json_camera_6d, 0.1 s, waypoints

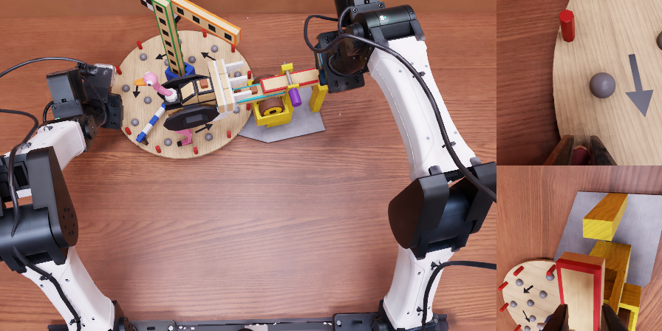R 142 -178 803, -19 2 98, 21 98 3, 18. L -307 -144 954, 9 -38 92, 99 14 -4, 10. Camera 895, 1 -33 -95
{"right": {"position": [0.142, -0.178, 0.803], "rotation": [0.958, -0.214, 0.193, 0.213, 0.977, 0.025], "gripper": 0.018}, "left": {"position": [-0.307, -0.144, 0.954], "rotation": [0.118, -0.914, -0.387, 0.989, 0.143, -0.036], "gripper": 0.010}}

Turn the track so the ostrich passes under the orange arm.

{"right": {"position": [0.142, -0.177, 0.803], "rotation": [0.955, -0.226, 0.190, 0.224, 0.974, 0.030], "gripper": 0.018}, "left": {"position": [-0.304, -0.135, 0.948], "rotation": [0.116, -0.914, -0.388, 0.987, 0.149, -0.054], "gripper": 0.006}}
